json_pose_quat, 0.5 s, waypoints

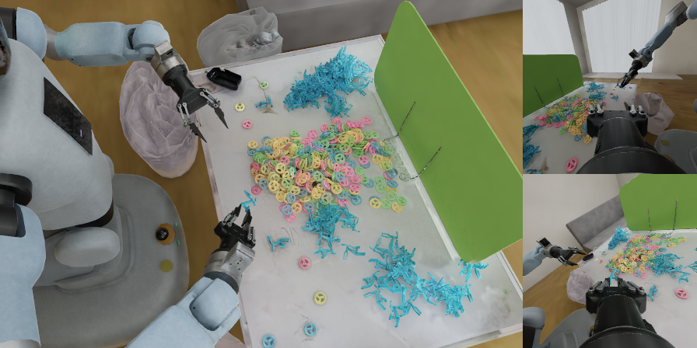R 386 -119 134, 34 79 -52, 71 -58 -41, 21. L 358 90 164, 39 -87 -30, -92 -38 -9, 64. Camera 344 -481 1005, 11 45 -89, 97 -23 0
{"right": {"position": [0.386, -0.119, 0.134], "rotation": [0.363, -0.824, -0.283, -0.331], "gripper": 0.021}, "left": {"position": [0.358, 0.090, 0.164], "rotation": [0.299, 0.656, -0.468, 0.510], "gripper": 0.064}}

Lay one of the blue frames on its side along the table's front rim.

{"right": {"position": [0.376, -0.075, 0.146], "rotation": [0.509, -0.768, -0.209, -0.328], "gripper": 0.011}, "left": {"position": [0.371, 0.042, 0.170], "rotation": [0.360, 0.539, -0.560, 0.517]}}
